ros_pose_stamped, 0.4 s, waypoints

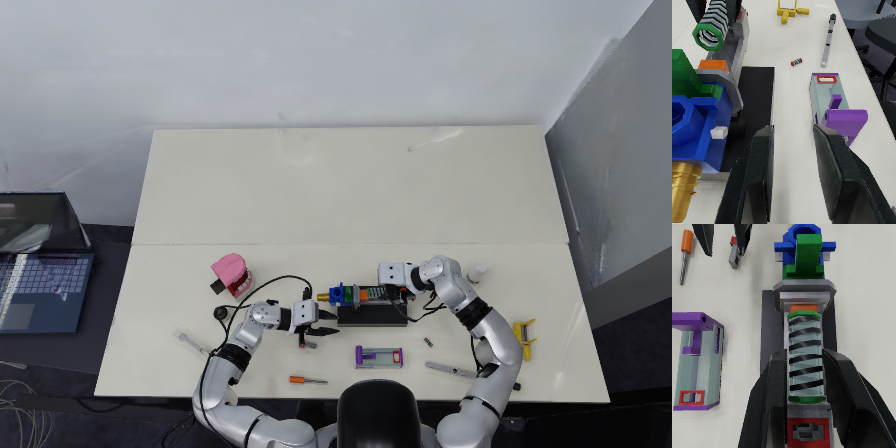R 327 -42 137, 0 66 -75, 100 -1 -1, 20. L 261 68 110, -3 -92 -38, -100 2 3, 23. Camera -9 57 1138, 45 0 -89, -2 -100 -1
right_pose: {position: {x: 0.3272, y: -0.0419, z: 0.1374}, orientation: {x: -0.665, y: -0.657, z: -0.249, w: 0.252}}
right_gripper: {position: 0.0200}
left_pose: {position: {x: 0.2610, y: 0.0683, z: 0.1102}, orientation: {x: 0.588, y: -0.587, z: 0.381, w: 0.406}}
left_gripper: {position: 0.0232}

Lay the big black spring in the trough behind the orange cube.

right_pose: {position: {x: 0.3297, y: -0.0441, z: 0.1375}, orientation: {x: -0.669, y: -0.654, z: -0.251, w: 0.248}}
right_gripper: {position: 0.0000}
left_pose: {position: {x: 0.2604, y: 0.0678, z: 0.1096}, orientation: {x: 0.587, y: -0.587, z: 0.384, w: 0.403}}
left_gripper: {position: 0.0226}
